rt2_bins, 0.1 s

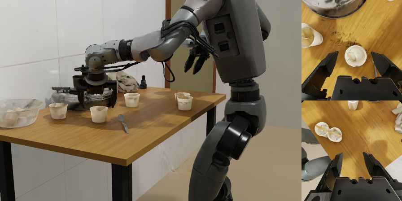R 174 -168 108, 29 45 -85, 83 -55 -1, 49. L 302 244 49, 22 -36 -91, -84 -54 1, 82. Camera -403 1191 334, 47 -85 -23, -88 -48 0

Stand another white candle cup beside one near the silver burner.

0 128 128 128 128 128 128 98 128 128 126 127 128 128 109
